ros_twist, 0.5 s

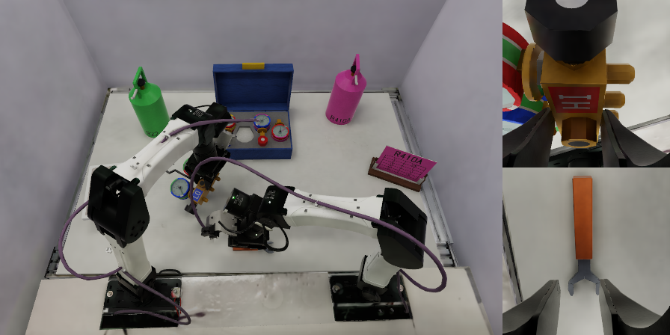R 116 8 85, 0 33 -94, 100 1 1, 27. L 273 141 141, 7 -3 -100, -51 -86 -1, 30. Camera -173 20 939, 52 -1 -85, -2 -100 0

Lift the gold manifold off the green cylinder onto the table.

right_twist: {linear: {x: 0.000, y: 0.000, z: 0.000}, angular: {x: 0.00, y: 0.00, z: 0.00}}
right_gripper: {position: 0.027}
left_twist: {linear: {x: 0.001, y: 0.000, z: 0.000}, angular: {x: 0.01, y: -0.01, z: -0.01}}
left_gripper: {position: 0.000}
